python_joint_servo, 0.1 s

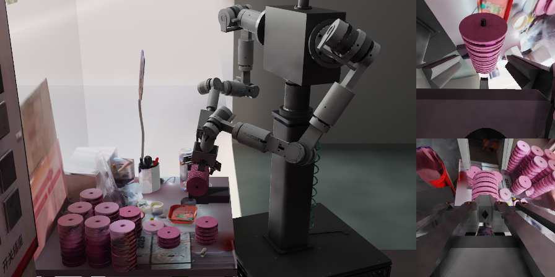R joints 88 -94 -93 -109 27 70 -51, 312 -110 249, 38 54 -75, 91 -38 19, 0. L joints 56 94 -54 -75 -52 67 -116, 354 -22 230, -12 -68 -73, 91 -37 19, 74. Camera 949 1670 1020, -33 -88 -34, -94 35 0
right.servo_j([1.543, -1.643, -1.625, -1.909, 0.465, 1.214, -0.888])
right.gripper.move(0.000)
left.servo_j([0.980, 1.647, -0.948, -1.309, -0.915, 1.172, -2.016])
left.gripper.move(0.074)

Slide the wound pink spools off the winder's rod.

right.servo_j([1.548, -1.629, -1.633, -1.899, 0.475, 1.202, -0.882])
left.servo_j([0.979, 1.651, -0.946, -1.298, -0.917, 1.165, -2.006])
